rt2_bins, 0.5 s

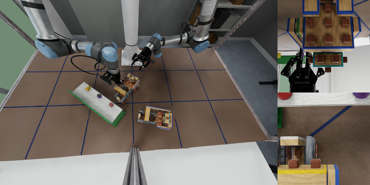R 480 -128 170, 4 -3 -100, -61 -80 0, 16. L 395 30 285, 76 -59 -26, 61 79 0, 72. Camera 857 1 809, -41 7 -91, 6 100 5

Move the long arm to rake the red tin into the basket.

0 154 108 152 95 87 131 254 128 128 128 128 128 128 43
